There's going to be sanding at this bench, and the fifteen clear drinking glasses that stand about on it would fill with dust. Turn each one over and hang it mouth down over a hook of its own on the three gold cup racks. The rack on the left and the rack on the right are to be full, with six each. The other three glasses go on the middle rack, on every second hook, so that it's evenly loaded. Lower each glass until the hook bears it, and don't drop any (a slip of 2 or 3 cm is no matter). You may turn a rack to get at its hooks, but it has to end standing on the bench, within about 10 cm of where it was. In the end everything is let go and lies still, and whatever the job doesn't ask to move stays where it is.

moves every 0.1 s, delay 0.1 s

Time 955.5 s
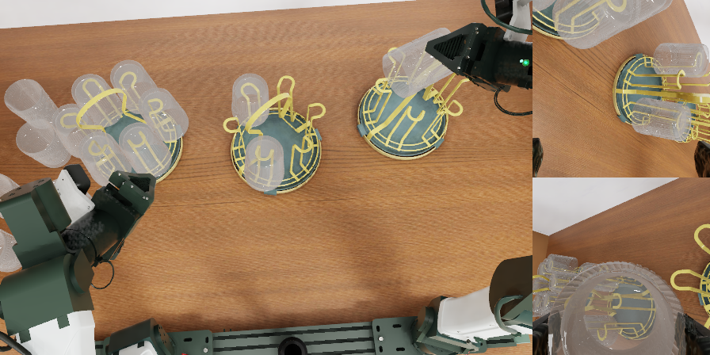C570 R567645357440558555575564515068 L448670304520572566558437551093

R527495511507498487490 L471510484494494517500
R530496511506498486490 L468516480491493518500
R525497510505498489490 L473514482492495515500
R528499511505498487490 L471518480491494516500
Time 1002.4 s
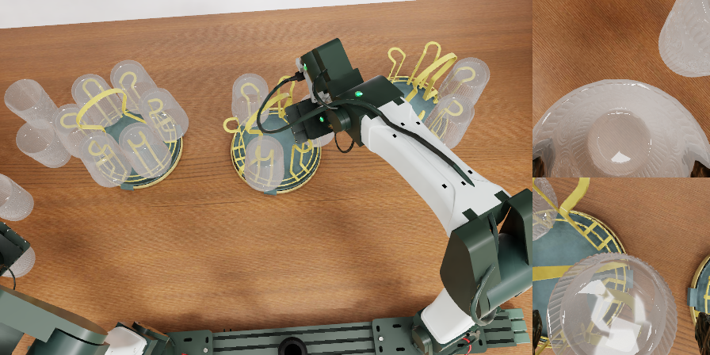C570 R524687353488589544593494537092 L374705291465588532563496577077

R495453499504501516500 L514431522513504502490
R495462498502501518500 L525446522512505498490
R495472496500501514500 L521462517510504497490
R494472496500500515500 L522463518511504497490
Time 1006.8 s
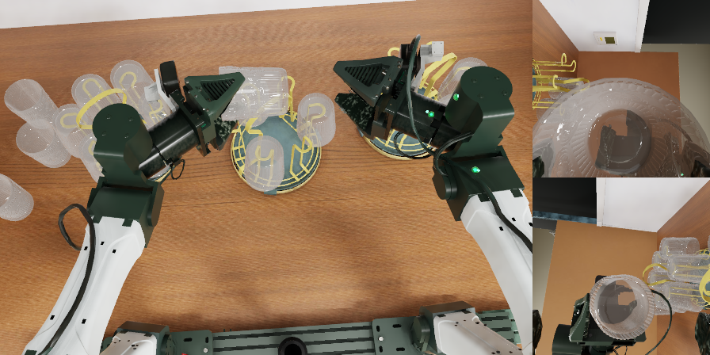C570 R524639341414509550514599507092 L494645341577504564504400502077

R487506502492501510500 L523488516502498495490
R484512508491501506500 L510480511504497496490
R482511510493501504500 L501475506506497497490
R481509511496501503500 L498475503507497498490
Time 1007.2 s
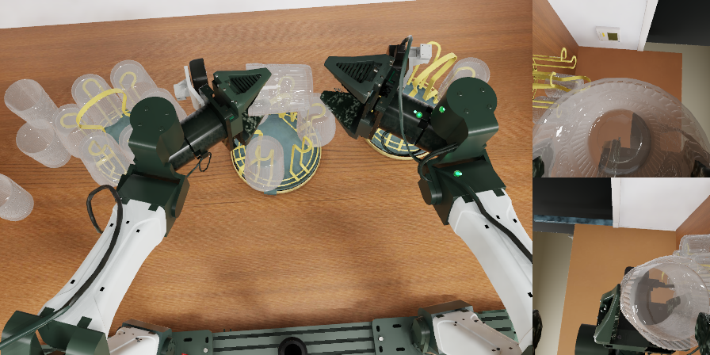C570 R519639343414502550504600503092 L501649345577505563501400506077

R484505510498501502500 L499476502507498498490
R486502508 L500477501507499498490
R486500506 L501477500507500498490
R485496504 L502480498506501499490
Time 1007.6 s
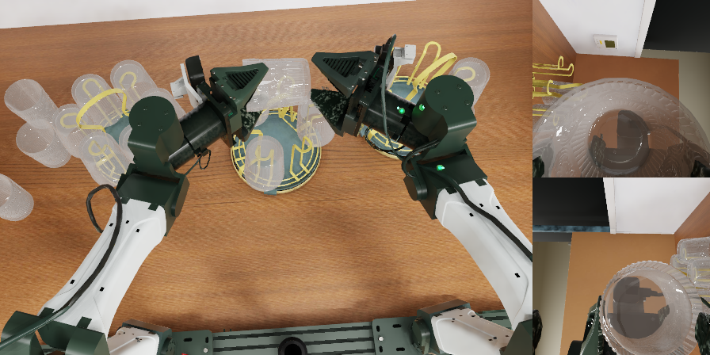C570 R516642346415503553503600499092 L501647346575503566501400504077

R484493502502497502500 L502485497504502499490
R487490504503498502500 L500493497
R488489505503499502500 L500496497
R491490503 L499497498
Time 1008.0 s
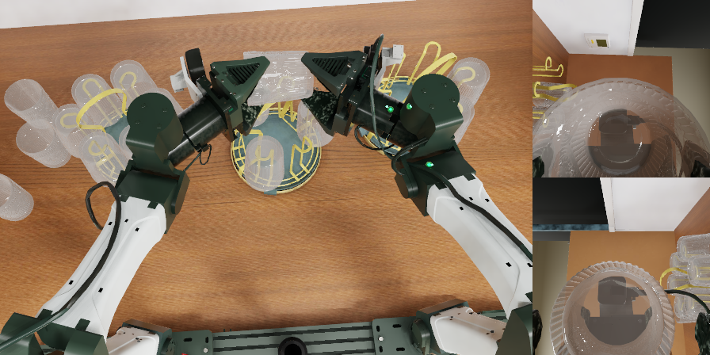C570 R512644347414503551502600498092 L501644346576500565500400501077

R494490502 L499497499
R495490501503499501500 L499497499
R495490501503499501500 L498497499
R495490501503499501500 L498497499
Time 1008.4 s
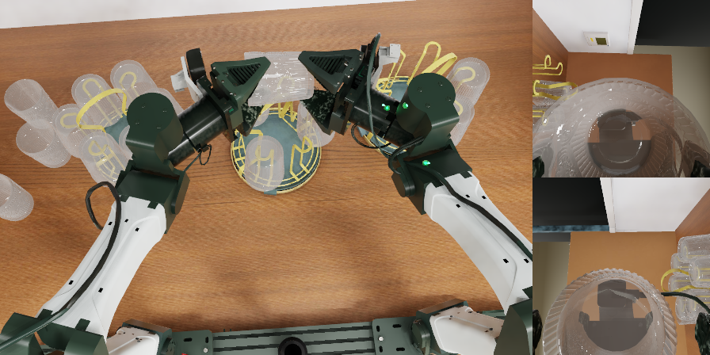C570 R512644347415502552501600497092 L502644346577500564500400501077

R495490500503499500500 L498498499
R496492500 L499498499
R498495500
hold
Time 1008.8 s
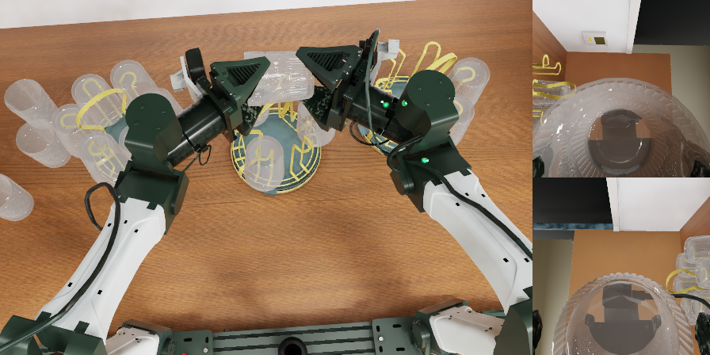C570 R511641347414500551500600500092 L502643345577500564500400500077

hold
hold
R500501500500500500460
R500501500500500500460
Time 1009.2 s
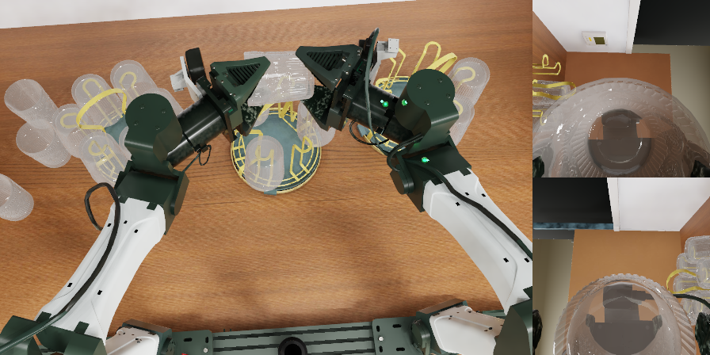C570 R510641347414501551501600500071 L502643345577499564500400500077

R500500500500500500460
R500499500501500500460 L500503501
R500499500501500500460 L500503501
R500499500501500500460 L500503501
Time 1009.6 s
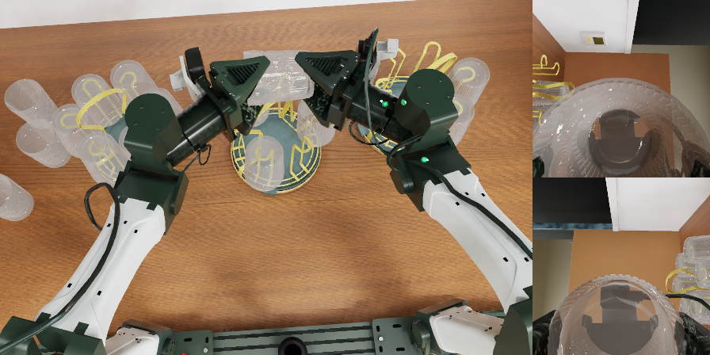C570 R510641347414501551501600499068 L501642345577499564499400499077

L500503501
L500503501
L500502501
L500502501
L500502500
L500502500
L500502501
L500502501
L500502500
L500502500
L500502500
L500502500
L500502500
hold
L500502500
hold
L501502500
L501502500
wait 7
L499502501499499500517
L499502501499499500517
L499502501499499500515
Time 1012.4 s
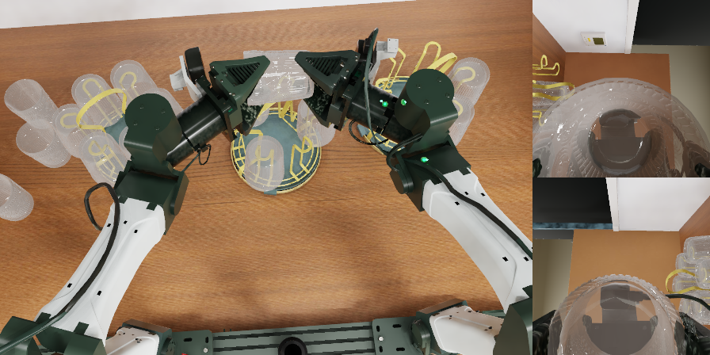C570 R510641348414501551502600502068 L501643345577499564499400500092

L499501501
R500501499497500501490
R500501499497500502490
R513501498497500501490 L487501496500500501500
R525501497497500500490 L474502492
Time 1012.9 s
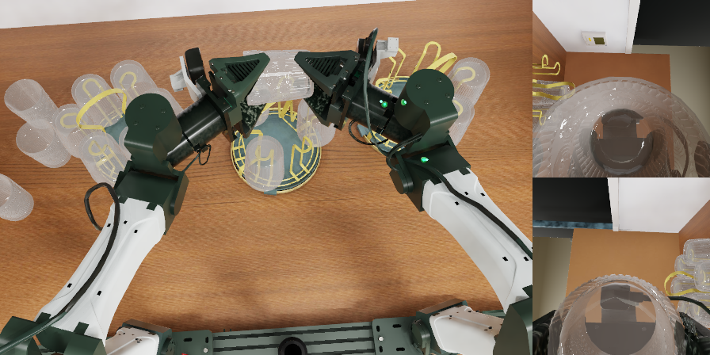C570 R510641348414501551502600502068 L501643345576500564499400501093

R530501496496501495490 L464505488500499504500
R531500493496502491490 L462511483498500507500
R526491490500501489490 L466514482498501510500
R522478492506501488490 L467514482499501512500
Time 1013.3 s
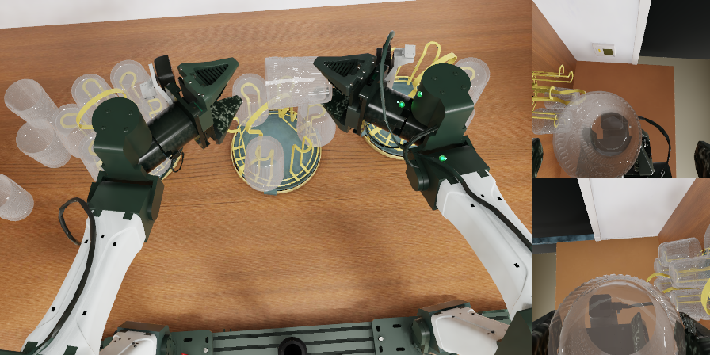C570 R519648349417514554509599487068 L489645343573506568502400506093

R521471494509501487490 L467514483500501514500
R520472495509501487490 L465512484501500515500
R515475497510501491490 L478502489505502511500
R516477499509502490490 L477496490507502512500
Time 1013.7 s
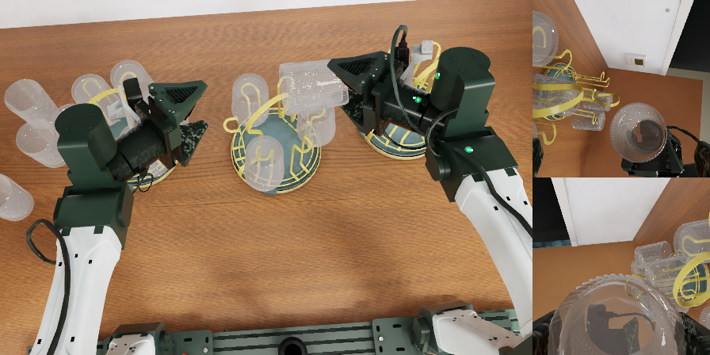C570 R525647348421527555522596484068 L476653339568522570513403518093

R518480498506503488490 L473498489504501514500
R520480500506504486490 L467500489503499516500
R521479502507504485490 L466499490505499518500
R522482503505505484490 L465500491505499519500
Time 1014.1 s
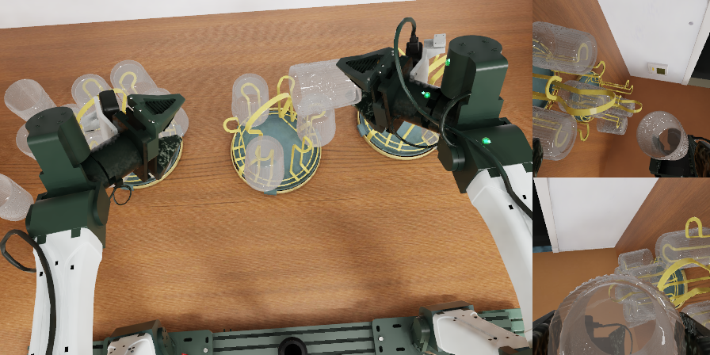C570 R529646347427539556534592481068 L466657335562535570523406526093

R521485504505505485490 L468499493505500518500
R521489506503505484490 L466501494504499519500
R522493507501506483490 L462505495501498521500
R520494507501505486490 L466508497500498519500
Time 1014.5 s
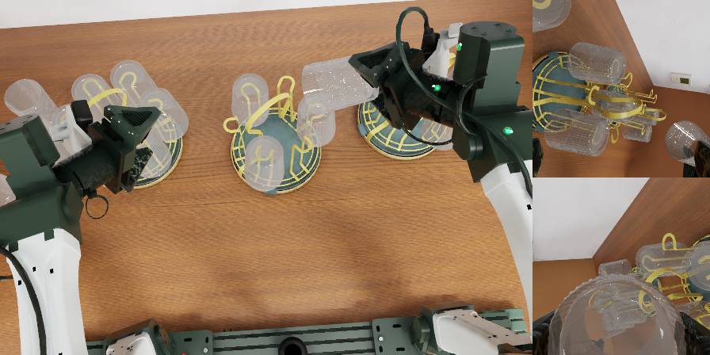C570 R535644347439553559549584476068 L454659329552548570537413532093

R521493507502505485490 L463511499500498520500
R522494505500506484490 L460514497498497520500
R520494505500505486490 L464512497498497518500
R520494506500505485490 L463513497497497519500
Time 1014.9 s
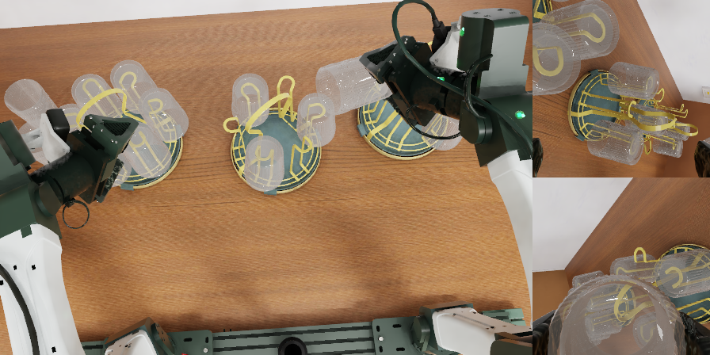C570 R540645348449562560559575472068 L444663327541558570547420538093

R521495505499506483490 L460514495495496520500
R518495505500505485490 L464513496495496517500
R520495505500506484490 L462514495494496518500
R519497503498505483490 L459515494493495519500
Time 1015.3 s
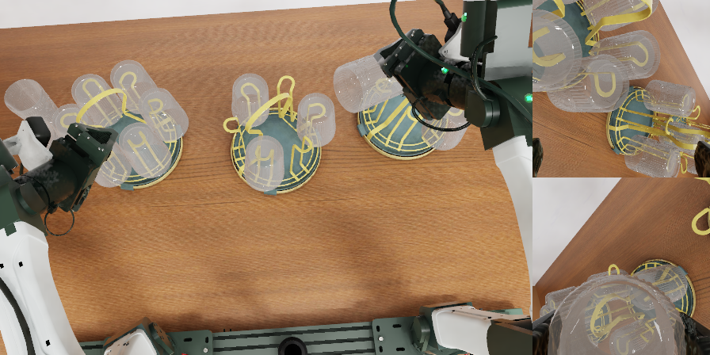C570 R547645350466572561570563465068 L432667324526569568558433546093

R516497503498504486490 L463513495494496517500
R519497504499505485490 L461515494493496517500
R521498503498506483490 L458516492492495518500
R519498503498506484490 L461514493493495516500
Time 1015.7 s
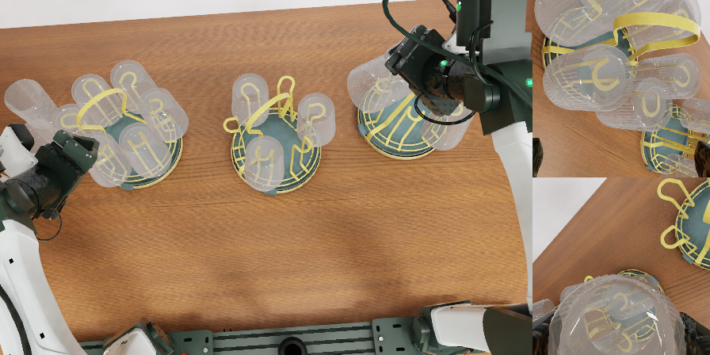C570 R551645350479578559576551459068 L423671322512575565564444553093

R520499504498506484490 L460515493493495517500
R521500503497507483490 L457517493493495518500
R520500502497506484490 L460518492492495516500
R520501502498506484490 L460523489490495515500
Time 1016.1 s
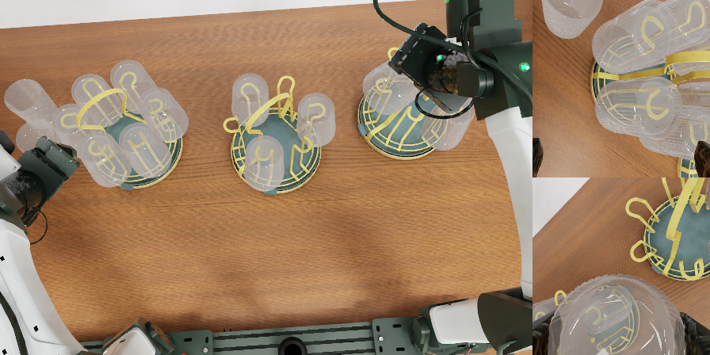C570 R556647351495583556580537453068 L411674320495579561568459560093

R521503502498506484490 L458527488489495514500
R521504501497506484490 L458529487489494514500
R520507501497506483490 L458530486489495513500
R518509501497506483490 L459530485489495513500
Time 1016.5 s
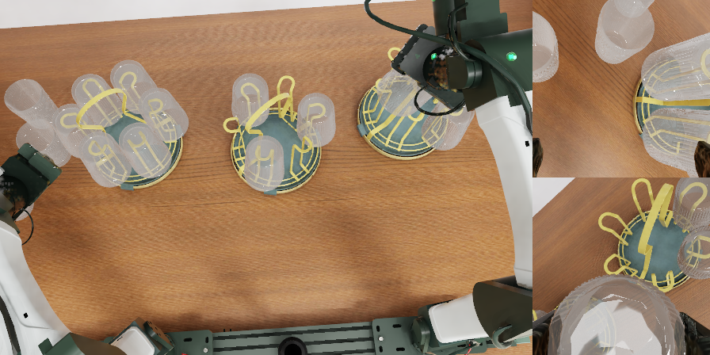C570 R561649352510584553582523448068 L398678317478581554569473567093

R517510499496506484490 L459530486489495512500
R515511498496506487490 L470526488490497509500
R513515497496505488490 L475525490491497507500
R511517497496505490490 L478523492493498506500
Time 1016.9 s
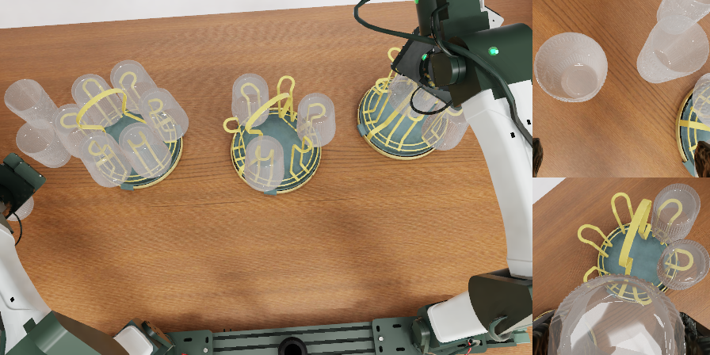C570 R564651353524583551583511445068 L386684314465581547568487572093

R509519497496505491490 L480524492493498505500
R508517498497505492490 L483523492493498504500
R508516497497505493490 L487521494494499503500
R508515497497504494490 L488519494495499502500
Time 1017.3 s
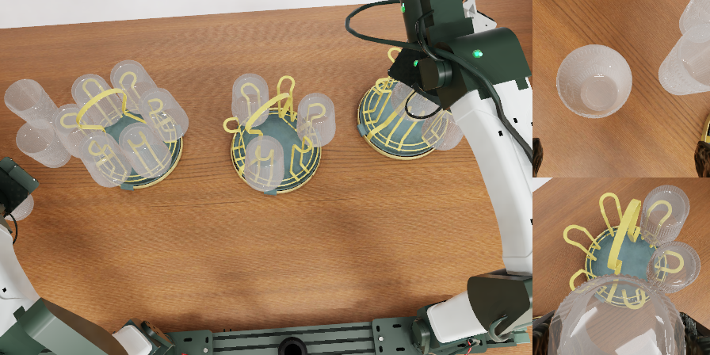C570 R565654353529582549582505443068 L381687314460580544567493574093

R508514497497504495490 L490519494495499501500
R507513497497504495490 L490518494495499501500
R506513497497504495490 L491518495495499501500
R506513498497504495490 L491518495495499501500
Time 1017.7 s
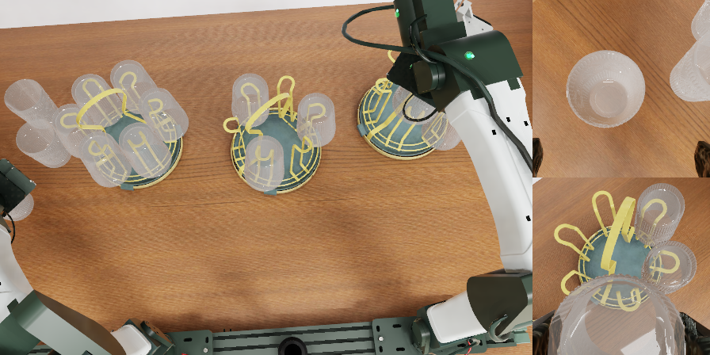C570 R565657352532582548581502442068 L377689313457580542566496575093

R506512497497503495490 L494517494496499500500
R506510497498503496490 L496515494496500500500
R506508497498503497490 L498513495497500500500
R506507497498503497490 L498512496497500500500
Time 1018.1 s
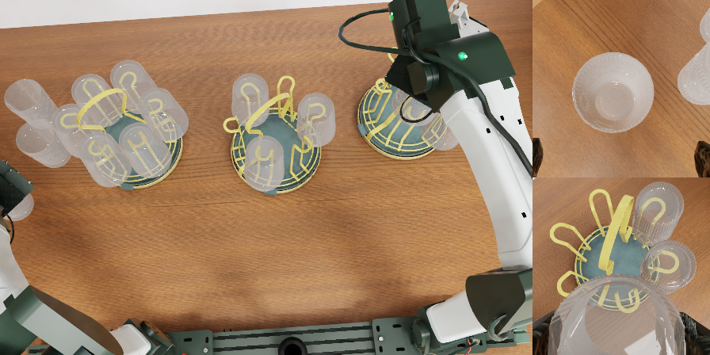C570 R566658353534581547581500442068 L376690313455579541566498575093

R506507497498503497490 L499513496497500499500
R506507497498503497490 L499512496497500499500
R505506497498502498490 L499510497
R503504498 L499507498
